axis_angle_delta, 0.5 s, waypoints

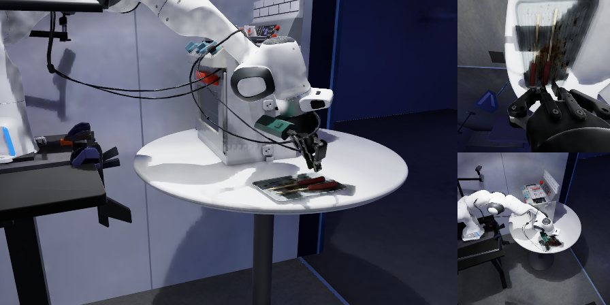R 720 -380 56, 36 -1 -93, 5 100 0, 25. Camera 134 -1094 367, 41 86 -29, 90 -43 0

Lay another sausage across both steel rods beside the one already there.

position: -0.1 0.1 -3.5; rotation: -0.05 1.00 0.07 0.2; gripper: 2.5
